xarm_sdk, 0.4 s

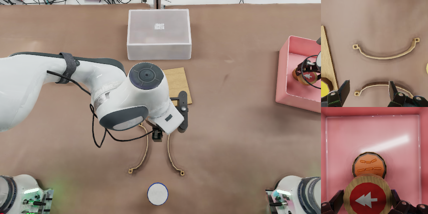R 496 -678 59, 12 -2 -99, -25 -97 -1, 79. L 228 -8 157, 0 -9 -100, -100 4 0, 66. Camera 19 -15 867, 37 1 -93, 0 -100 0
right.set_servo_cartesian([495.8, -678.0, 59.5, -179.3, -6.7, -14.8])
right.set_gripper_position(791)
left.set_servo_cartesian([228.0, -8.4, 157.0, -180.0, -5.4, -92.1])
left.set_gripper_position(664)

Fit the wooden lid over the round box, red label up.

right.set_servo_cartesian([500.7, -679.7, 50.1, -179.3, -6.5, -16.1])
right.set_gripper_position(789)
left.set_servo_cartesian([94.3, -17.1, 182.3, -180.2, -2.0, -90.8])
left.set_gripper_position(667)
